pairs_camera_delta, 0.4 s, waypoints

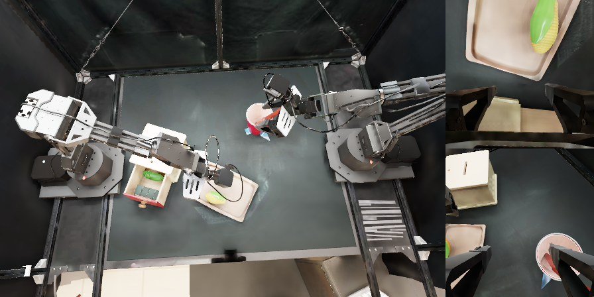R 115 -95 793, -66 5 75, 40 -82 41, 67. L -95 108 875, -3 34 94, -15 93 -34, 66. Camera 926, -2 -37 -93

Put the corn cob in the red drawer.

R: rotation rx=+0.0 ry=+0.1 rz=-0.1 | L: position x=+13 y=+2 z=+2 rotation rx=-1.0 ry=+1.2 rz=-0.5 grip=+1
